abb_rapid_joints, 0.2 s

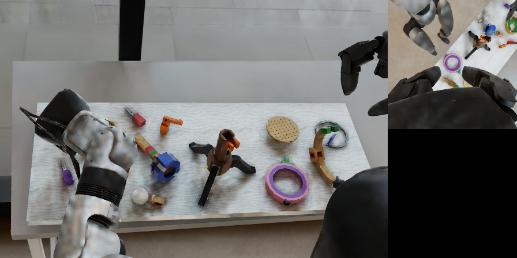R joints -64 -79 37 -4 20 8 38, 301 -137 295, -22 41 -89, 74 67 12, 32, tips -21 78 124, -19 118 116, -53 60 56. L joints -38 33 -18 16 15 64 -5, 398 227 93, 29 -42 -86, 82 58 0, 88, tips 9 31 127, 10 135 132, 42 40 58. Camera -135 202 780, 61 -16 -78, -8 -99 14
T_ROB_R: MoveAbsJ [-64.4,-78.6,36.7,-4.1,20.3,7.5,38.4], vmax, fine, tool0;
T_ROB_R: g_MoveTo 32.2;
T_ROB_R: Set_thumb [-20.9,78.2,124.3];
T_ROB_R: Set_index [-19.1,117.6,116.0];
T_ROB_R: Set_middle [-53.3,59.9,56.4];
T_ROB_L: MoveAbsJ [-37.7,32.8,-17.6,16.0,15.0,64.2,-4.5], vmax, fine, tool0;
T_ROB_L: g_MoveTo 88.1;
T_ROB_L: Set_thumb [9.4,30.5,127.4];
T_ROB_L: Set_index [10.3,134.6,132.3];
T_ROB_L: Set_middle [42.3,40.4,58.4];

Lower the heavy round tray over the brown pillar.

T_ROB_R: g_MoveTo 38.0;
T_ROB_R: Set_thumb [-20.9,78.4,124.3];
T_ROB_R: Set_index [-19.0,117.5,116.0];
T_ROB_L: MoveAbsJ [-38.2,29.6,-17.4,20.7,15.2,61.9,-1.1], vmax, fine, tool0;
T_ROB_L: g_MoveTo 92.9;
T_ROB_L: Set_thumb [9.3,31.1,127.5];
T_ROB_L: Set_index [10.2,133.9,132.4];
